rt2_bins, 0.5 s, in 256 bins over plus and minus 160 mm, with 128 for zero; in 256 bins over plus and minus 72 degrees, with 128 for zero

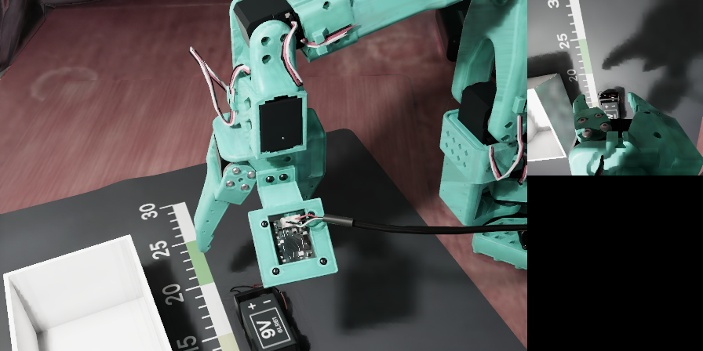R 184 69 58, 3 -1 -100, -96 -28 -2, 49. Camera 133 395 370, 10 -78 -62, -99 -8 -7

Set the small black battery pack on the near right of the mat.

0 130 133 129 126 132 128 156
